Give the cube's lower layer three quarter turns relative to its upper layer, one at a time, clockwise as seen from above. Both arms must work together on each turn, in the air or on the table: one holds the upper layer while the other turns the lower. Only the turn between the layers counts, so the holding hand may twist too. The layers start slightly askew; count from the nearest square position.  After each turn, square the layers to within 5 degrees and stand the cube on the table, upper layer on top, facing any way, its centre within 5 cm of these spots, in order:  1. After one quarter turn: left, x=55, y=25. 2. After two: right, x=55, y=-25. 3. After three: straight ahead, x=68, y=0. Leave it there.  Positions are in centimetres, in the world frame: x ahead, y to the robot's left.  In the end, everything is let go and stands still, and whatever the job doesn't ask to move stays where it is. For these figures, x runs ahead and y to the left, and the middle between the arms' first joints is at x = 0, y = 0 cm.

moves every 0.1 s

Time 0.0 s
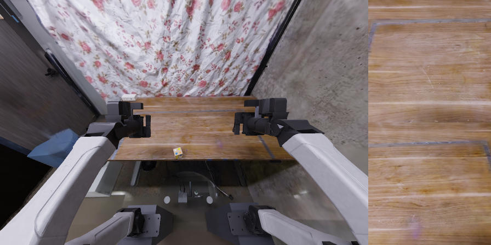C547 R576611332502567575600500498074 L450611330499567574600502500074

R495504503503492502500 L503506498502508499500
R490508506506485504500 L506512497504516497500
R482518507506478505500 L511525491504522496500
R474533504503474505500 L516540486501527496500
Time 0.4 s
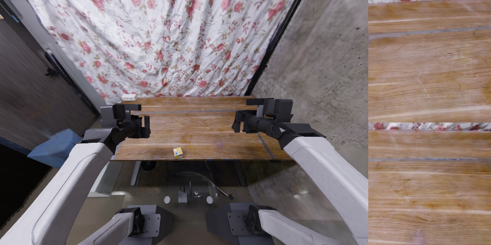C547 R575609337491556582600503509074 L450611331509560580599501488074

R469539504502471506500 L520547484499529496500
R468541504502471506500 L521547484500530496500
R468541505502471506500 L522544483502531495500
R467544504501471506500 L523541482503531495500
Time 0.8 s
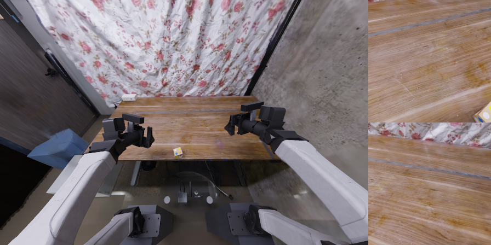C547 R567613341470547583595505532074 L454622329529557577594498466074

R468546503500470506500 L523540482503531495500
R468545502501470506500 L524540482504531494500
R469544502502471506500 L522542483503530494500
R468544500502471506500 L522546481502530494500
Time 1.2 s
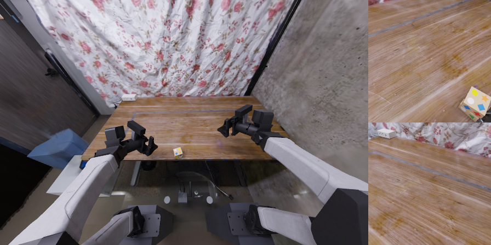C547 R558621348443536574580505559074 L459632326555549568579498438074

R470543498501472506500 L521544481502529494500
R474540496500475506500 L519538482503526494500
R478535494500479505500 L516531484504522495500
R481530493500481504500 L514527485504520495500
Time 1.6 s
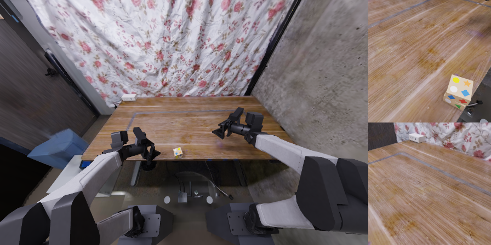C547 R551627350428529563566504575074 L463640324570545555563497422074

R484527493500483504500 L512524486503517496500
R486524494500484504500 L510522486501515496500
R488520495501486503500 L508518488502513496500
R491515497501488503500 L505514492502510497500
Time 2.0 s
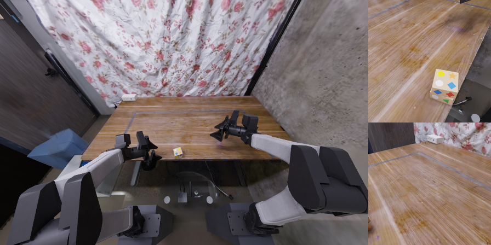C547 R547633349418525551554506584074 L467646320580542544549497413074

R492511499503486503500 L504510495504513497500
R492510501505484504500 L504509496505516496500
R493511500505483504500 L503508500508516496500
R495512497503488503500 L501505503510511498500
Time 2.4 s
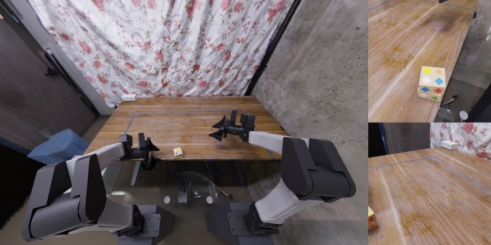C547 R545634351411520542543503590074 L468649318586539532538493408074

R497509496502492502500 L500502504509507499500
R499507496501495501500 L500501502505503499500
R500508498500497501500 L500503500
R500509499 L500504498
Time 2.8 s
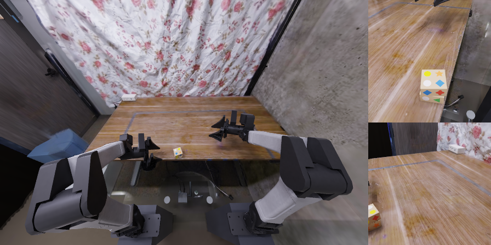C547 R544634350409518537538500593074 L468648319588537531532502405074

R501510499 L500505498
R501509499 L500504498
R501506499 L500503498
R500503499 L500502498
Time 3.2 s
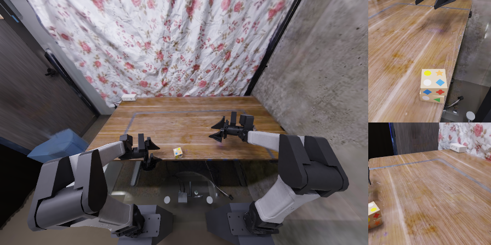C547 R544636350408518536537502593074 L468649319588536531532502405074

L500502498
L500501498
L501501498
hold
L501501498
L501501498
L501501498
L501501498
L501501498
L500501498
L513504501
L523506504
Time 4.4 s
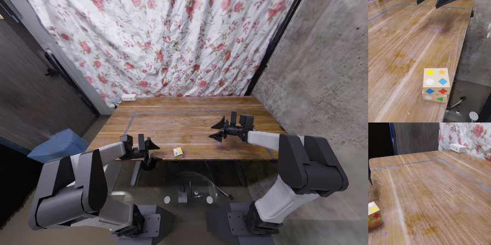C547 R544636350408518536537501593074 L469650321588535532533505406074

L523504500497500499500
L523501497494500498500
L520501501496499500500
L521501502497499500500
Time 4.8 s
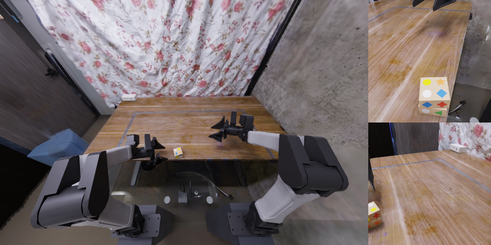C547 R544636350408518536537501593074 L476652322589533530531504405074

L518502500496499501500
L512501499495498501500
L509500500497498502500
L508500502
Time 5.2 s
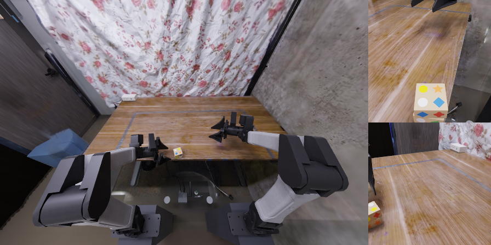C547 R544636350408518536537502593074 L480653322589534529531500405074

L509500502
L509500502
L510501502
L508500502
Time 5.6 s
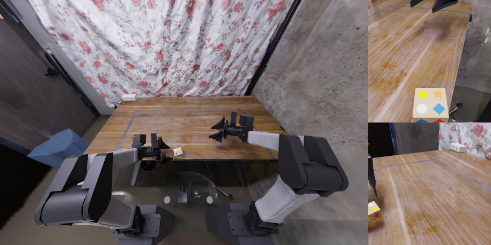C547 R544636350408518536537502593074 L483653323589534529531500405074

L505500501
L502500500
hold
L502499501
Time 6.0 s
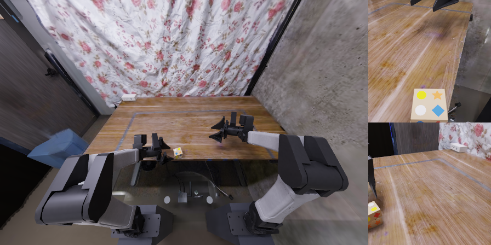C547 R544636350408518536537502593074 L484654323589535529532498405074

L501499502
L501498502
L500498501
hold
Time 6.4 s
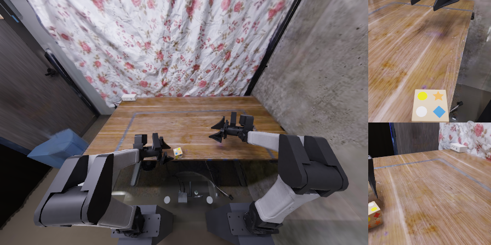C547 R544636350408518536537502593074 L484653323588536530533500405074

hold
hold
L507501502
L514502505
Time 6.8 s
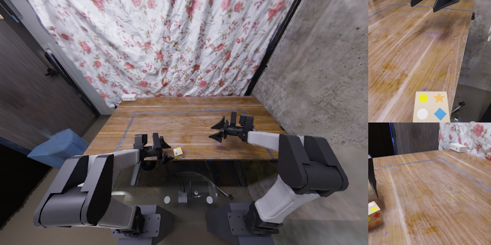C547 R544636350408518536537502593074 L485653324588535531532503405074

L518504504
L516508502495499499500
L511511500493498499500
L509513500493498500500
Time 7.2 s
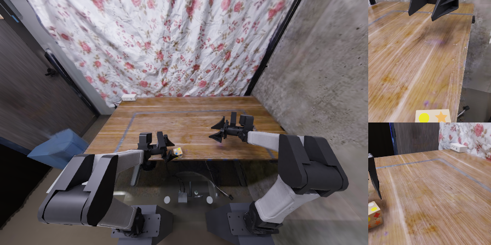C547 R544636350408518536537502593074 L491651326589534531531506405074

L507513499493499500500
L507513500494499500500
L506512501495499500500
L507511501495499500500
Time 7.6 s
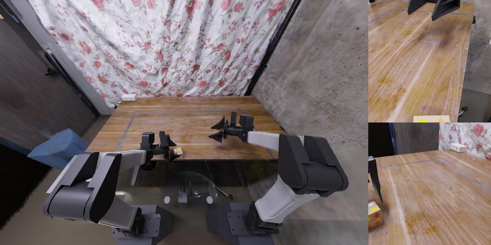C547 R544636350408518536537502593074 L493652327589534531531504405074

L507511501495499500500
L504511501495499500500
L501510500496499501500
L500509500496499501500
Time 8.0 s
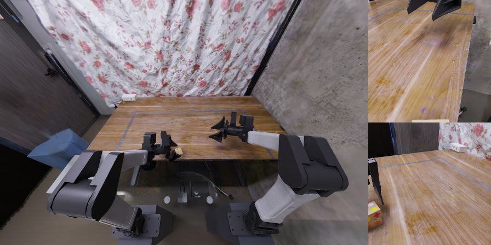C547 R544636350408518536537502593074 L495653327589534531532503405074

L500508500497500500500
L500508500497500500500
L500508500
L500506500
